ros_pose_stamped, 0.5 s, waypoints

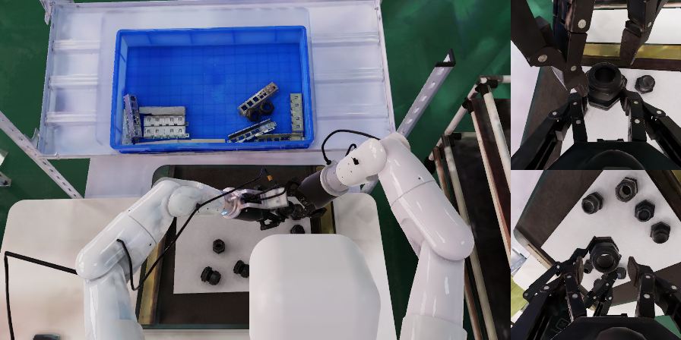R 500 -67 247, 8 37 -93, -65 -69 -33, 54. L 503 -50 208, 22 -60 -77, -98 -16 -15, 41. Camera 69 30 1441, 41 0 -91, 0 -100 0
right_pose: {position: {x: 0.4997, y: -0.0667, z: 0.2473}, orientation: {x: -0.919, y: 0.345, z: 0.028, w: 0.189}}
right_gripper: {position: 0.0545}
left_pose: {position: {x: 0.5028, y: -0.0504, z: 0.2082}, orientation: {x: 0.700, y: -0.627, z: 0.300, w: 0.161}}
left_gripper: {position: 0.0408}

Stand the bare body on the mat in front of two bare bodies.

right_pose: {position: {x: 0.5002, y: -0.0647, z: 0.2406}, orientation: {x: -0.919, y: 0.344, z: 0.027, w: 0.192}}
right_gripper: {position: 0.0550}
left_pose: {position: {x: 0.5029, y: -0.0501, z: 0.2080}, orientation: {x: 0.700, y: -0.628, z: 0.301, w: 0.161}}
left_gripper: {position: 0.0000}
